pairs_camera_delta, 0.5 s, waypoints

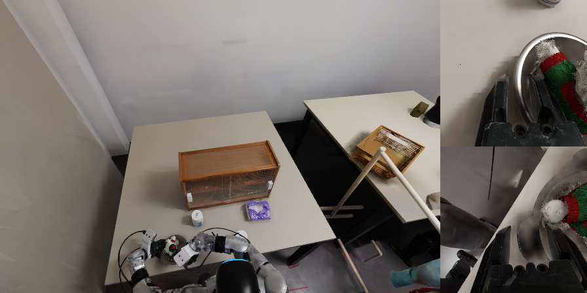R -168 533 913, -50 76 43, -72 -63 28, 37. L -272 476 969, 57 -4 82, 81 21 -55, 21. Camera 1066, -1 -68 -74

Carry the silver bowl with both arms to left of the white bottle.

R: position x=+2 y=-12 z=-20 rotation rx=+0.3 ry=-0.6 rz=+0.2 grip=+1 | L: position x=-6 y=-20 z=-15 rotation rx=+0.5 ry=-0.2 rz=+0.1 grip=+1
